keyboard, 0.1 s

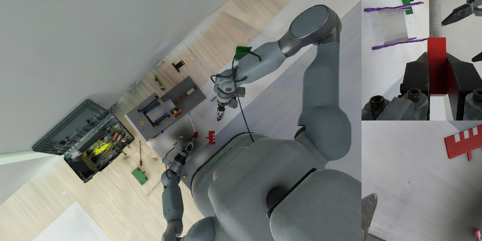R 221 1108 108, 1 91 -41, -13 -40 -91, 100. L 90 1128 -13, 52 9 85, 20 -98 -2, 12. Camera 1283, 0 100 6, 100 0 0

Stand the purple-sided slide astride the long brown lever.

R> d4 f3 w10 i2 q4 j2 L> x12
